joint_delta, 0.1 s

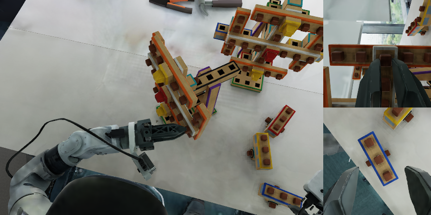R joints 43 -80 -50 -7 31 23 76, 175 -329 126, 27 34 -90, 80 -60 1, 55. L joints -27 44 -28 -29 36 -20 -16, 244 -38 190, 35 -94 2, 2 -1 -100, 13. Camera 90 -33 687, 37 9 -92, 24 -97 0

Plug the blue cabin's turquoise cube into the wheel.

R486450555528465407511501 L500500500500500500500487
